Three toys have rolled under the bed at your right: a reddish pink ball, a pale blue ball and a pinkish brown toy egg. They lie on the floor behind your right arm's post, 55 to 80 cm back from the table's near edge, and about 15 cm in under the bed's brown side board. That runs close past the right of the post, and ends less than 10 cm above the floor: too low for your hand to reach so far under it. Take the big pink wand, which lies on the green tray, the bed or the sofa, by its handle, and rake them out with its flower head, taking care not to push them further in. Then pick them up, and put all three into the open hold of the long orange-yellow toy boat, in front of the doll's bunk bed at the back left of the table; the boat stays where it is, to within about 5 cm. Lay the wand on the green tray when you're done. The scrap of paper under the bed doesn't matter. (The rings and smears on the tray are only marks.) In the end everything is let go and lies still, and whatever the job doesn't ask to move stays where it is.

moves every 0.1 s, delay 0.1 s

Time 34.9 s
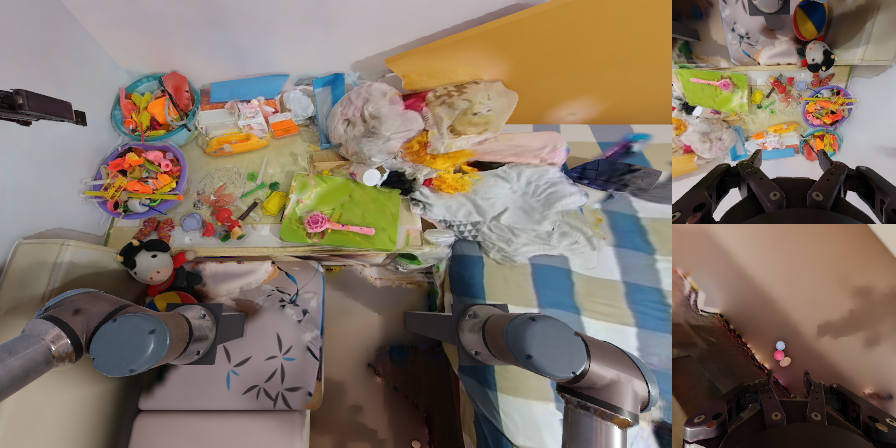C571 R585815090504600500424502565053 L375586327498588548400498500088

R508542490
R505526496
R503514498
R502507500
R501503500
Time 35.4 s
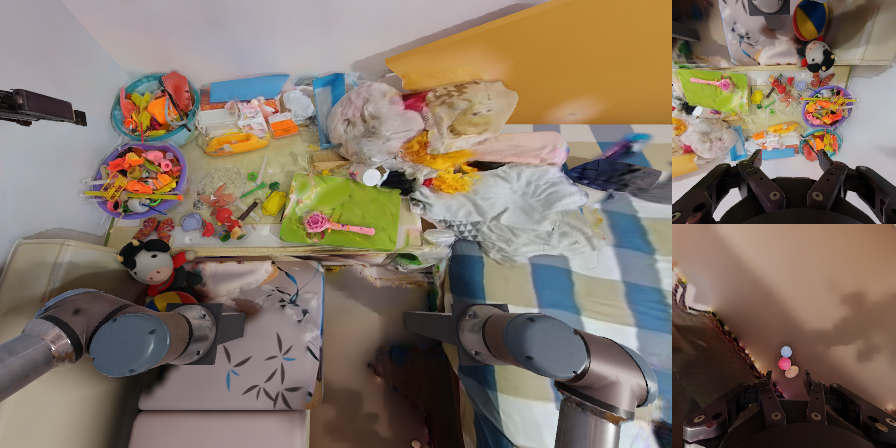C571 R588827086500600500424501565053 L375586327498588548400498500088

hold
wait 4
R495511494
R491521488
R487542483
R484560481
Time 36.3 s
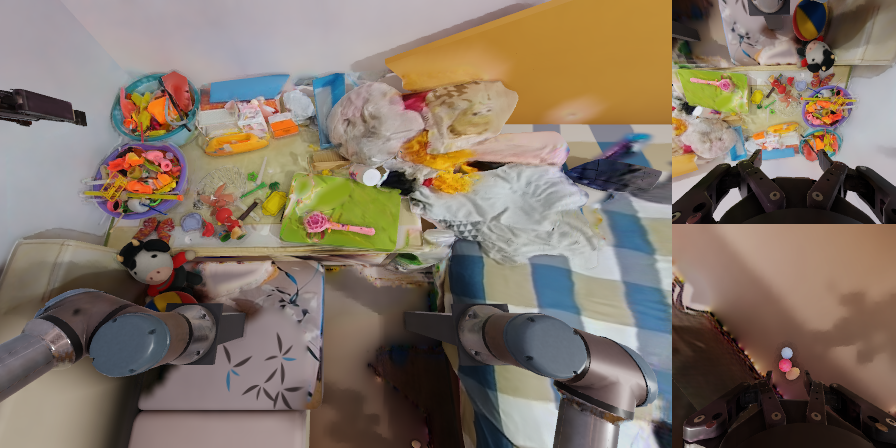C571 R587830085500600500424500565053 L375586327498588548400498500088

R487567485
R491568490
R494558495
R497548498
R498533499500500500491
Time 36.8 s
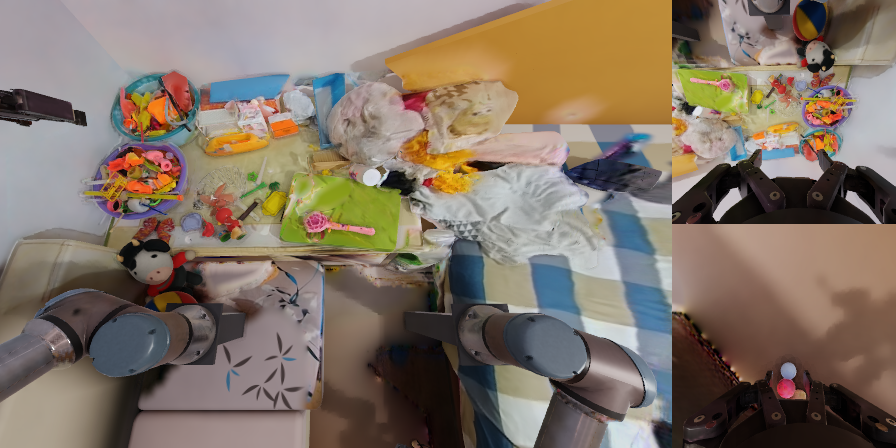C571 R584848081500600500424500565053 L375586327498588548400498500088

R499520500500500500491
R499510500500500500460
R499504500500500500460
R499501500500500500460
R499500500500500500464
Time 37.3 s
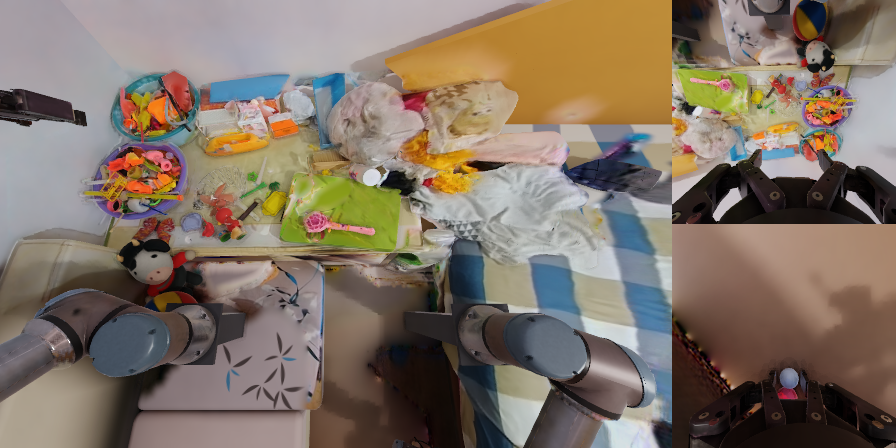C571 R584855080500600500424500565036 L375586327498588548400498500088

R499500500500500500472
R499500500500500500479
R499500500500500500479
R499500500500500500479
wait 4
R501487500
R501474500
R497447501
R494424500500499500490
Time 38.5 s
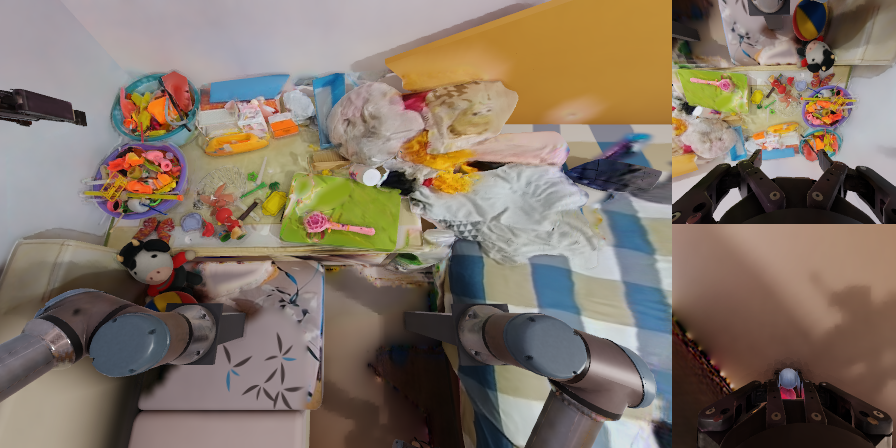C571 R584853081500600500424500565029 L375586327498588548400498500088

R483407512501497498490
R474397524502495497490
R462397540503493495490
R454400554503492494490
R446407565503490493490
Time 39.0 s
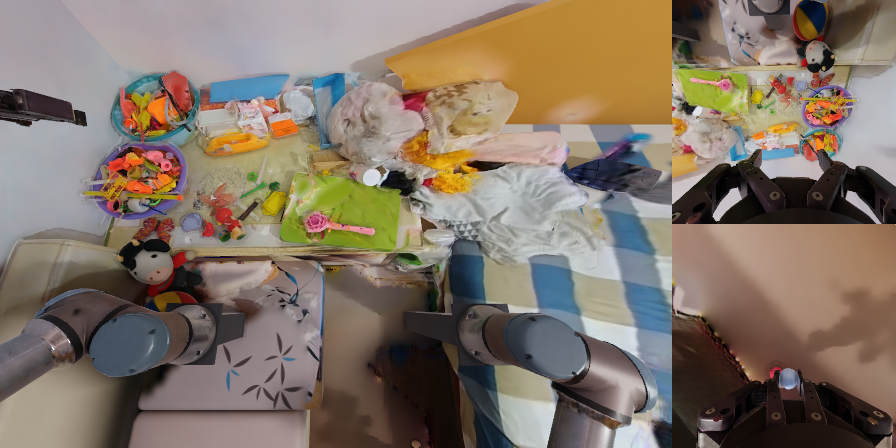C571 R578827086502600502421501562029 L375586327498588548400498500088

R441414573503490493490
R438420579502489493490
R436425583502489493490
R435429586502489493490
R434432588502489493490
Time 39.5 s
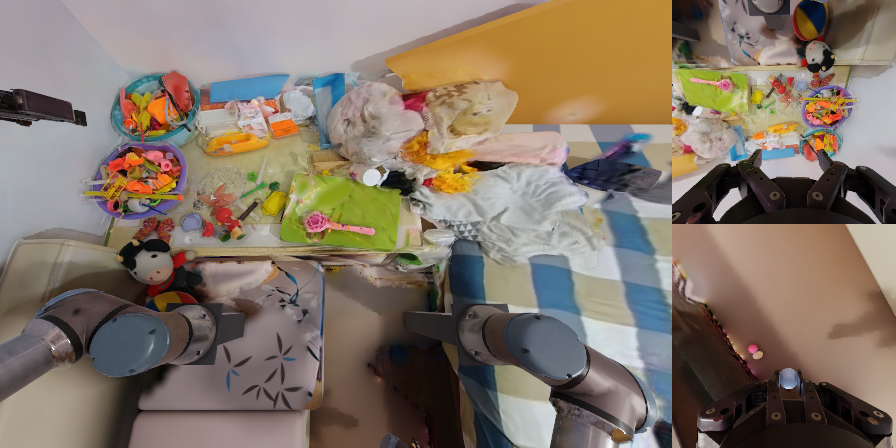C571 R560802108509599506416505553029 L375586327498588548400498500088

R434434589502489494490
R433436591501488494490
R433439593501488495490
R433441594500488495490
R433443595499489496490
